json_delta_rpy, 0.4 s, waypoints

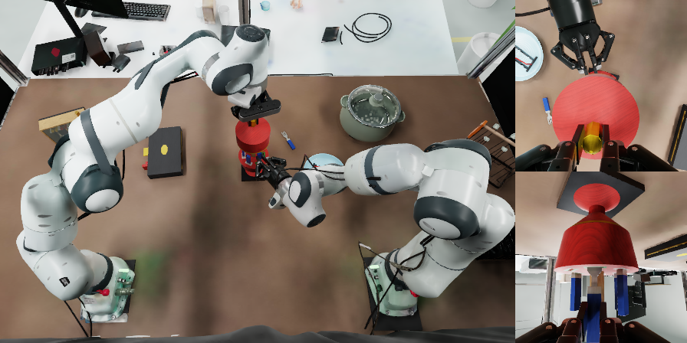R 398 -47 189, 81 48 -34, -51 86 -1, 16. L 442 -19 374, -1 0 -100, -30 95 0, 23. Camera -150 -28 1208, 44 -1 -90, -1 -100 0

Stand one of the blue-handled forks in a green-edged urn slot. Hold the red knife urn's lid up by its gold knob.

{"right": {"position": {"x": -0.1, "y": 0.3, "z": -14.7}, "rotation": {"roll": 0.6, "pitch": -0.1, "yaw": 0.0}, "grip": 0.00}, "left": {"position": {"x": 0.0, "y": 0.1, "z": -0.1}, "rotation": {"roll": 0.1, "pitch": 0.1, "yaw": 0.3}, "grip": 0.00}}
